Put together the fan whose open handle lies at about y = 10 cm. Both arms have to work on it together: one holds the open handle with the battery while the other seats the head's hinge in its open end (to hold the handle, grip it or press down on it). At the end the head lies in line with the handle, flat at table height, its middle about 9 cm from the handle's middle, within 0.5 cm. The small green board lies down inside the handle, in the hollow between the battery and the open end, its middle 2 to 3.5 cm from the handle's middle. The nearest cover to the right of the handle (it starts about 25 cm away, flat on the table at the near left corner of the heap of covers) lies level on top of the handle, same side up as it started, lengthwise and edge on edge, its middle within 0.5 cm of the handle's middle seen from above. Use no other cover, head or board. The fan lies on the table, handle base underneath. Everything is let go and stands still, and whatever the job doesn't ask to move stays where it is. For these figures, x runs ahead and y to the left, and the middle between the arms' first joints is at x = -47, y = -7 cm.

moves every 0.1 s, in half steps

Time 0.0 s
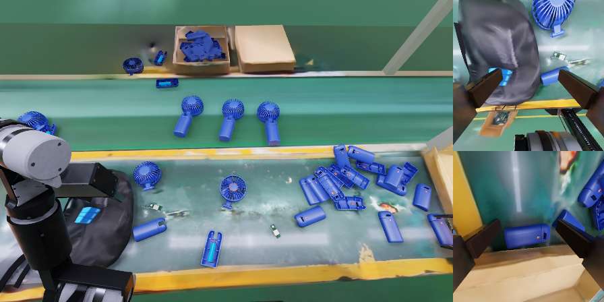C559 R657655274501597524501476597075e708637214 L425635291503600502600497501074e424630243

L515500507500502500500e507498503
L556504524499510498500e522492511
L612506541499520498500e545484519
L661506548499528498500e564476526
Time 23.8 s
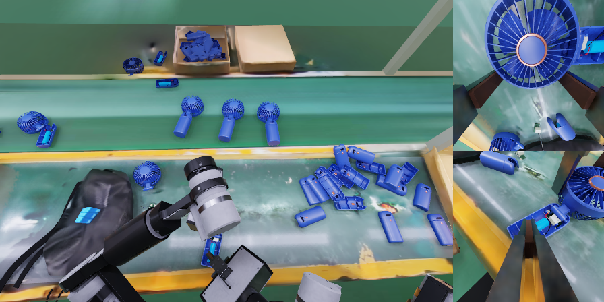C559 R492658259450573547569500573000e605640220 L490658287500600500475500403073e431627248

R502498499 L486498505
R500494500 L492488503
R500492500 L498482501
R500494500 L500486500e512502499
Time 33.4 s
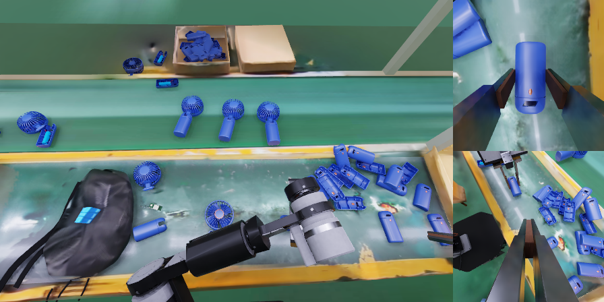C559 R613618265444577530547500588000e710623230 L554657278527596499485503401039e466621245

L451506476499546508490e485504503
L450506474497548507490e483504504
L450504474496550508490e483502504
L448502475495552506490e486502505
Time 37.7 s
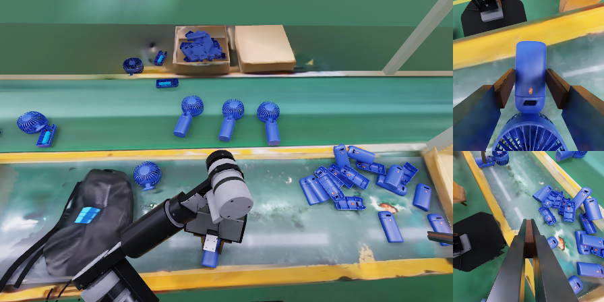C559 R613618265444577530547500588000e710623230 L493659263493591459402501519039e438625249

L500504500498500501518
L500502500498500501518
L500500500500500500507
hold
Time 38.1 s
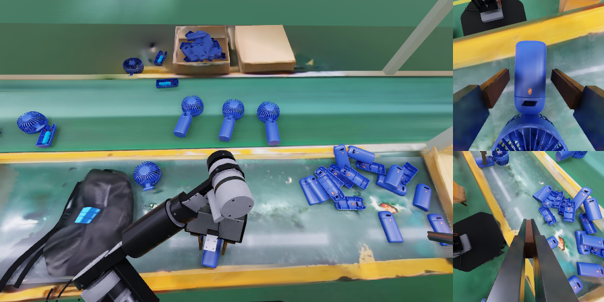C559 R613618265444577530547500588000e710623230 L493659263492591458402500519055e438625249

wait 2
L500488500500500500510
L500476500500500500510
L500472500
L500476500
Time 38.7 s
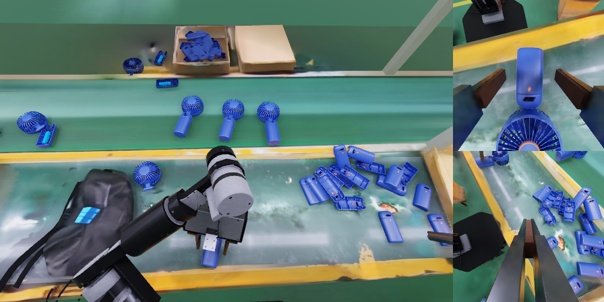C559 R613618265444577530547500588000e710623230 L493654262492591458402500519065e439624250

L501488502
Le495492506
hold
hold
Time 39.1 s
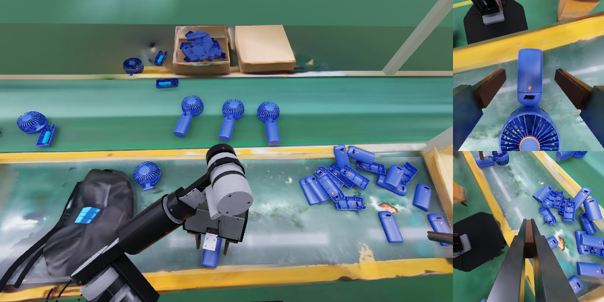C559 R613618265444577530547500588000e710623230 L493653263492591458402500519065e439622251

L502466499e507486510
L502406499e522462524
L501398502e524456527
L502452503e509478513
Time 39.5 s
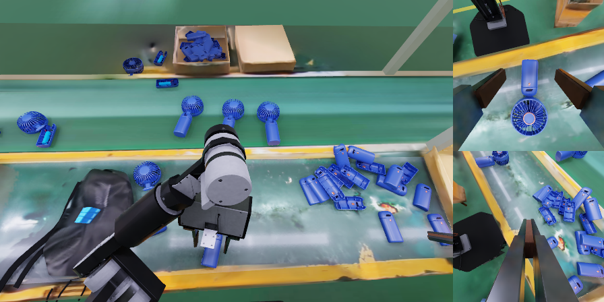C559 R613618265444577530547500588000e710623230 L493638263492591458402500519065e442617254

L501490502
hold
hold
hold
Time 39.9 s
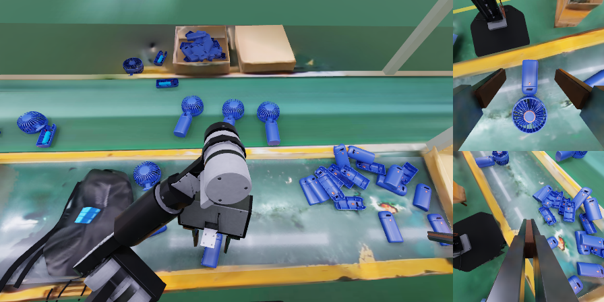C559 R613618265444577530547500588000e710623230 L493638263492591458402500519065e442616255

hold
hold
hold
hold
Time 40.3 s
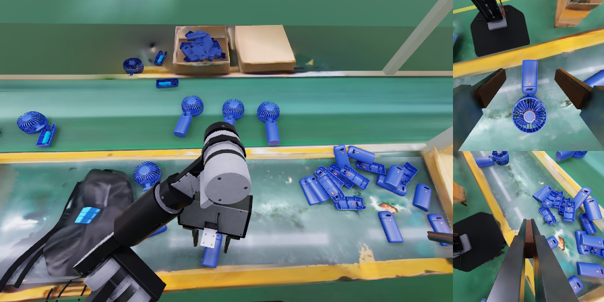C559 R613618265444577530547500588000e710623230 L493638263492591458402500519065e442616255

hold
hold
hold
hold
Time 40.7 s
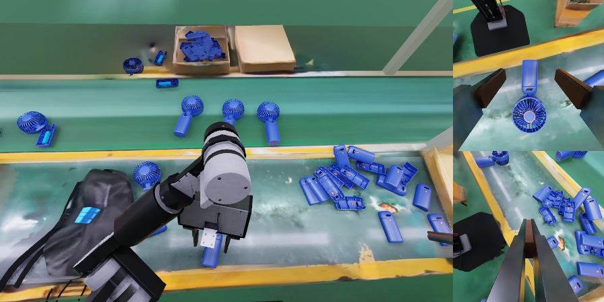C559 R613618265444577530547500588000e710623230 L493638263492591458402500519065e442616255

done
